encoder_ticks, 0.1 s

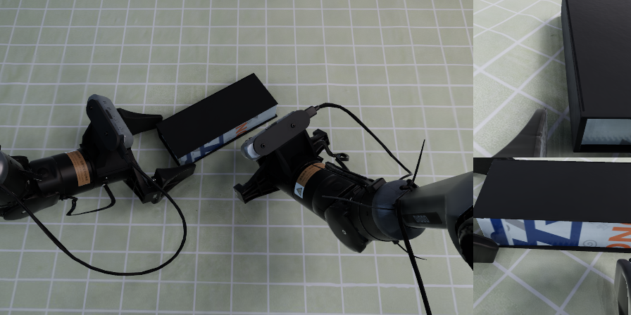R joints 40 111 -42 0 -37 1, 352 -2 27, 65 55 -52, 64 -77 -1, 0. L joints -2 117 -35 59 -60 -12, 356 119 16, 51 -76 -39, -82 -57 3, 91. Camera -23 -7 707, 46 4 -89, 4 -100 -2
2508,3312,1569,2050,1629,2060,0,2028,3383,1645,2717,1360,1908,91

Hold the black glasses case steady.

2526,3350,1539,2101,1619,2034,0,2010,3393,1635,2696,1364,1919,52
